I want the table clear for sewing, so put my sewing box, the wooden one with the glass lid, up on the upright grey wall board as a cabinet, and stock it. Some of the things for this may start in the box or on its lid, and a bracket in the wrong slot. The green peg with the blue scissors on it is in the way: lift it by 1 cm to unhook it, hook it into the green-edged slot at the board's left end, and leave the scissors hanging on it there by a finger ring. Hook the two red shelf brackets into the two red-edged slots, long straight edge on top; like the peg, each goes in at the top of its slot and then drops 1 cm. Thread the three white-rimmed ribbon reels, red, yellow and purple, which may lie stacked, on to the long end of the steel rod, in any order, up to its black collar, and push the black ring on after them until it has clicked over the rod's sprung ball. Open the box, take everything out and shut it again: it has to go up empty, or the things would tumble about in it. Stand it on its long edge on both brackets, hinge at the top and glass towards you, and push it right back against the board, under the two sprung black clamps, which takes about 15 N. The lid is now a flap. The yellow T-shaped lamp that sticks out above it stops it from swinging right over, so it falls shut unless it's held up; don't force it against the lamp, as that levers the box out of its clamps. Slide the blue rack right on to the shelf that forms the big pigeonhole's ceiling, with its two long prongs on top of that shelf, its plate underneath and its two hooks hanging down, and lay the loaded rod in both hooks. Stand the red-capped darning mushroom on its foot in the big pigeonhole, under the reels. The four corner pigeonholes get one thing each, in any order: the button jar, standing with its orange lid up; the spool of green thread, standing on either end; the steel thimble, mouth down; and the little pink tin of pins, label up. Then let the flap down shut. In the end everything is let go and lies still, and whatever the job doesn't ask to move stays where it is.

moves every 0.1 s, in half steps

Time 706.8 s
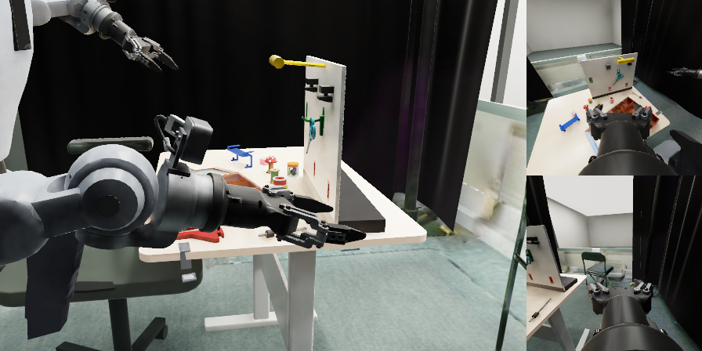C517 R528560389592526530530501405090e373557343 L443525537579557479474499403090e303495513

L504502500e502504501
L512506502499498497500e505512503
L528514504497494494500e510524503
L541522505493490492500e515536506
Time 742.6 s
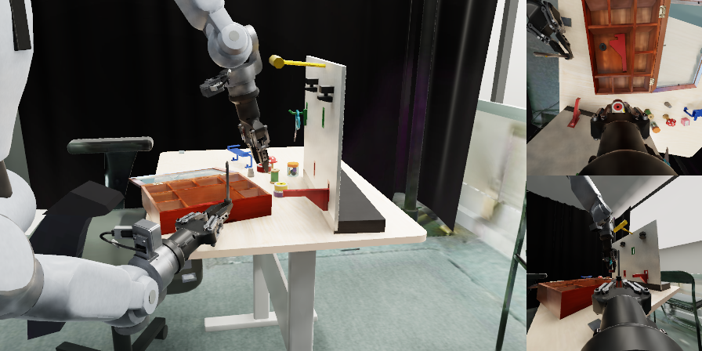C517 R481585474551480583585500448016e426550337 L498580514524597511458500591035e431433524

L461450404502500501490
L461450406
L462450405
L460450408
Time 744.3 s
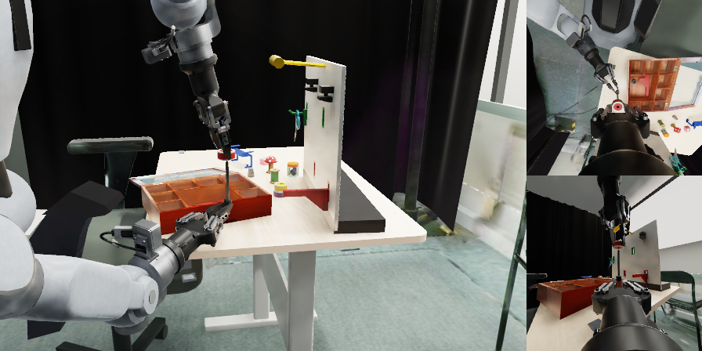C517 R481585474551480583585500448016e426550337 L480561471523597512457499590035e430417509

L501516503
L499516502
L501516503
L501510503
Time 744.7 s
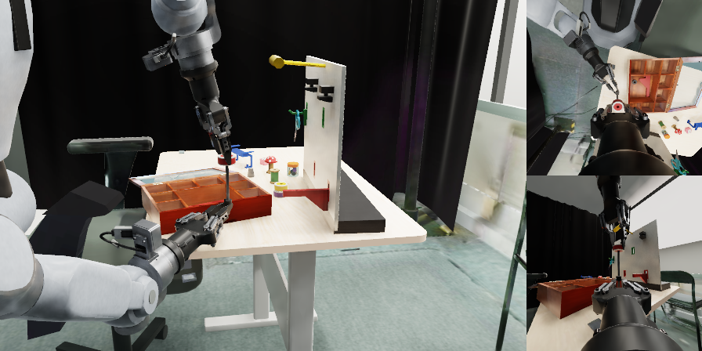C517 R481585474551480583585500447016e426550337 L480563471523597512457499590035e432419509

L500506500
hold
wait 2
L500520500
L499540502
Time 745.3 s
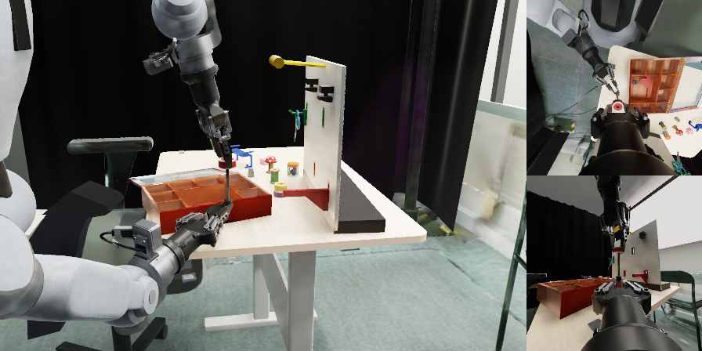C517 R481585474552480583585500447016e426550337 L480566471524596512457499590035e433421508

L497550501
L498550503
L499548502
L499548502
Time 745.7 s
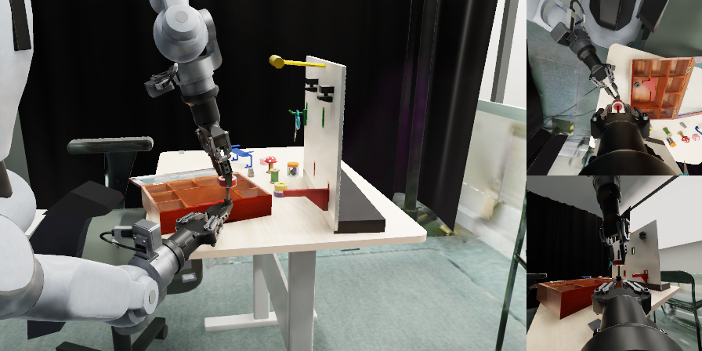C517 R481585474552480583585500447016e426550337 L480576471523597512457499590035e439427507

L499530502
L499512502e504514509
Le499506511
hold
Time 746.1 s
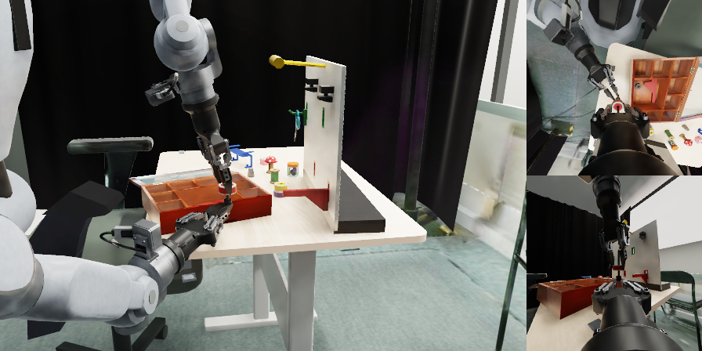C517 R481585474551480583585500448016e426550337 L480578472523597512457499590035e441430507

hold
hold
L500498500500498500514
L500498500500498500513
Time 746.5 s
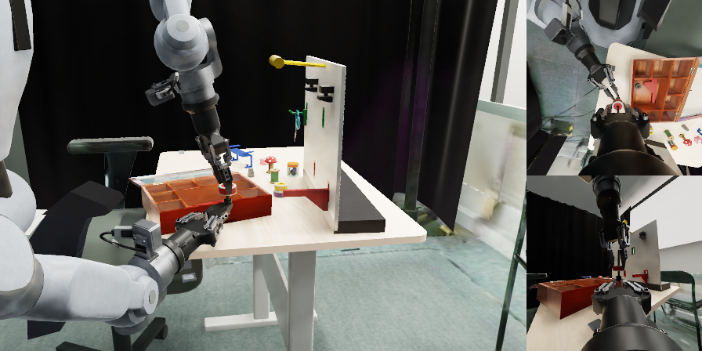C517 R481585474551480583585500448016e426550337 L480578472523597512457499590040e441430507

L500500500500500500511
hold
hold
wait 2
L499466502
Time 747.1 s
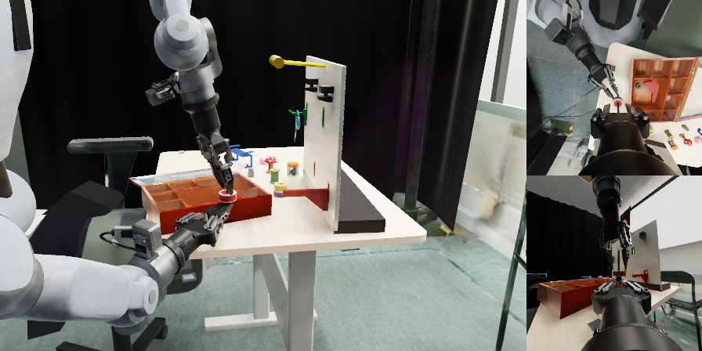C517 R481585474551480583585500448016e426550337 L480577472523597512457499590047e440429508

L500430500
L503414499498498499500
L499420502496496500500
L478450527486478504507
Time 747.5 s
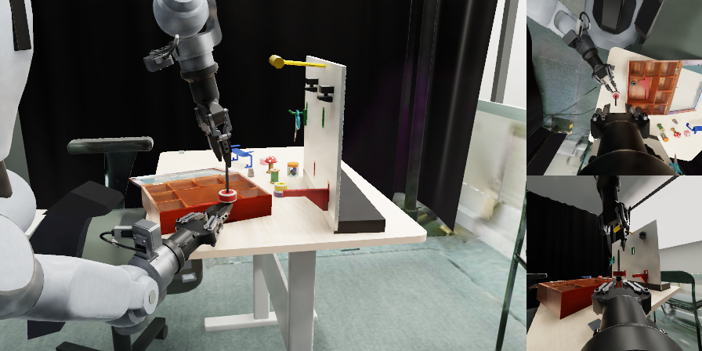C517 R481585474551480583585500448016e426550337 L479563473521597510453501588048e429421513

L461476549478460506507
L466498571473450510508
L486502577471446511505
L513500586469442510500
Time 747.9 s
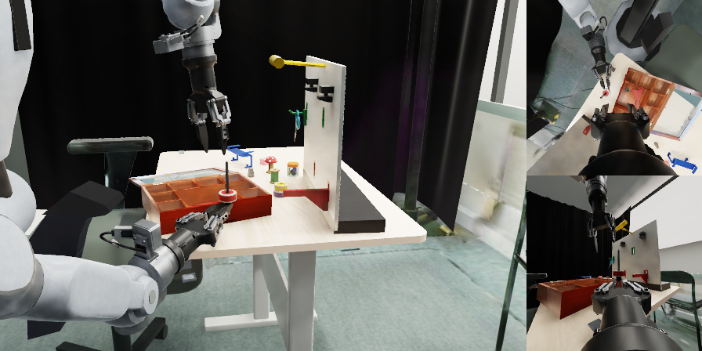C517 R481585474551480583585500448016e426550337 L473562486512599496424512565057e414425530

L525498588469442510500
L537498593472444509500
L543500594472444509500
L546504593472444509500
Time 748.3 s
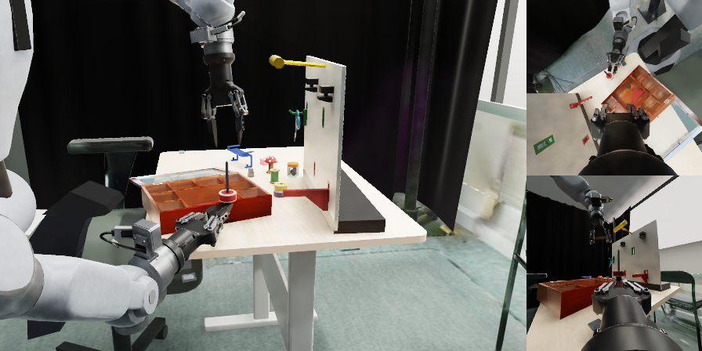C517 R481585474551480583585500448016e426550337 L479562503509597478405515526057e404434542

L546510593472446509500
L550522586474452508500
L552530583477454508500
L554542575482460508500
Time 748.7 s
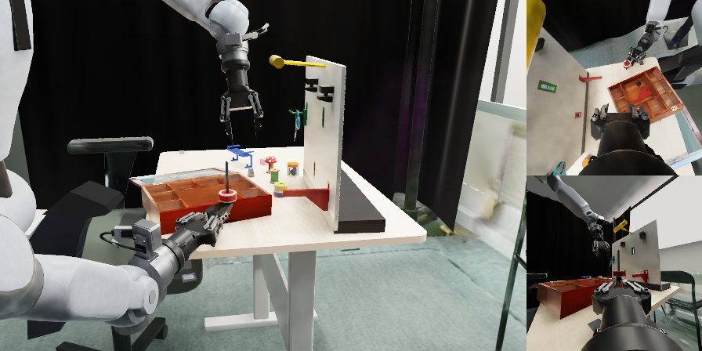C517 R481585474551480583585500448016e426550337 L489567518513592464401510490057e406444546

L556552571483464506500
L561568563485468505500
L563578559487472506500
L564584553488474505500
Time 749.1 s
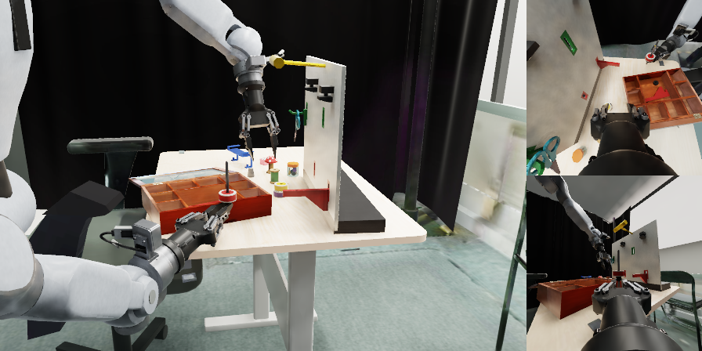C517 R481585474551480583585500448016e426550337 L501580529518588456406503467057e417457544

L568584555488474505500
L539552536495486504500
L515520518
L506498501
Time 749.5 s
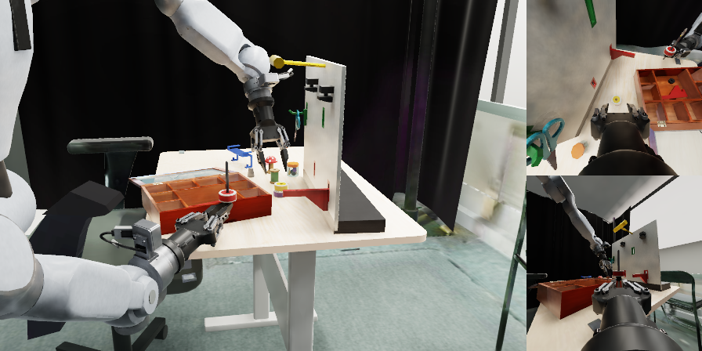C517 R481585474551480583585500448016e426550337 L506589535520587455409499459057e425468541

L504498498
L505498496
L505498496
L504498498
hold
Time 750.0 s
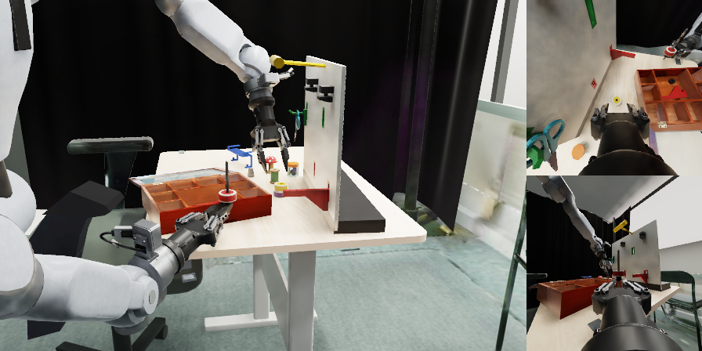C517 R481585474551480583585500448016e426550337 L507589535520587455409499459057e426468541

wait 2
L504512493
L508524486
L508532482
L507532483
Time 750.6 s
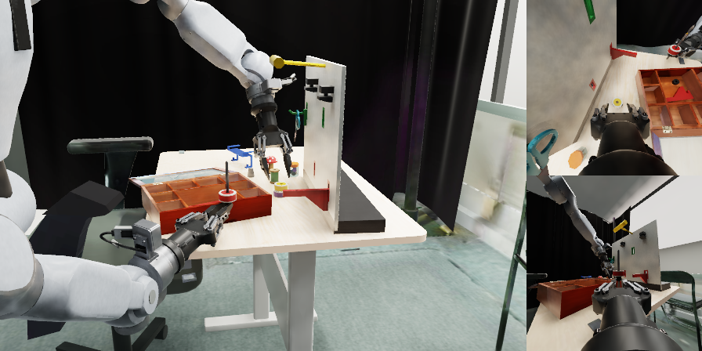C517 R481585474551480583585500448016e426550337 L509593532520587455409499459057e428471539

L507530483498500499494
L507530483498500499494
L502520492500500500465
L501508498500500500468
